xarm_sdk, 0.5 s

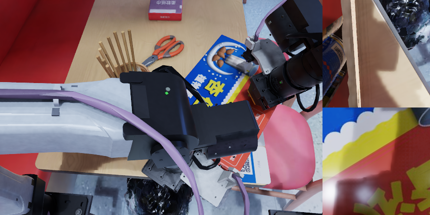R 256 -166 151, 30 17 -94, 48 -88 0, 0. L 91 4 145, 14 -7 -99, -85 50 -15, 38. Camera -39 6 581, 50 8 -86, 8 -100 -5
right.set_servo_cartesian([256.4, -166.0, 151.5, 180.0, -20.2, 28.9])
right.set_gripper_position(0)
left.set_servo_cartesian([91.1, 3.8, 144.7, -171.2, 0.5, -120.1])
left.set_gripper_position(341)

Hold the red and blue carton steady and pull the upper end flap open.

right.set_servo_cartesian([255.2, -166.4, 149.6, 180.0, -19.3, 29.0])
left.set_servo_cartesian([104.9, -3.7, 136.6, -172.3, 0.6, -121.3])
left.set_gripper_position(326)
